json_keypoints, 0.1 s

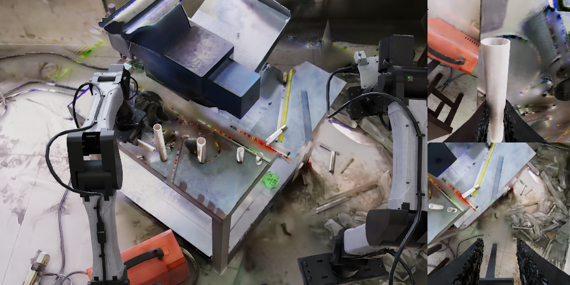R 272 -329 303, 46 0 -89, -2 -100 -1, 38. L 435 196 48, -5 -13 -99, 76 -65 5, 17. Camera -249 88 1106, 51 -9 -85, -17 -98 0
{"right": {"points": [217.1, -328.4, 409.2, 272.8, -299.7, 302.8, 271.8, -357.7, 302.4]}, "left": {"points": [441.1, 212.0, 167.2, 449.1, 184.5, 49.2, 421.2, 208.1, 47.5]}}

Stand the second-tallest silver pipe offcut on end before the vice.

{"right": {"points": [217.0, -328.2, 409.3, 272.7, -299.3, 303.0, 271.7, -357.5, 302.6]}, "left": {"points": [412.2, 236.7, 229.5, 431.5, 210.6, 113.6, 417.9, 224.7, 109.8]}}
